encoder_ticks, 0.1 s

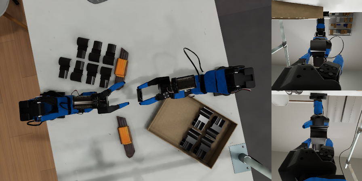R joints 4 1 54 -58 94, -1 -11 144, 2 100 6, -100 2 -3, 40. L joints -5 -3 70 -67 92, -7 43 123, -5 -100 0, 100 -5 1, 57. Camera 1 4 710, 2 0 -100, -14 -99 -1
2097,2058,2662,1388,3121,40,1993,2010,2843,1289,3100,57

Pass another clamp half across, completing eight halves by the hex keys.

2108,2065,2651,1367,3113,18,1998,2017,2842,1285,3095,58
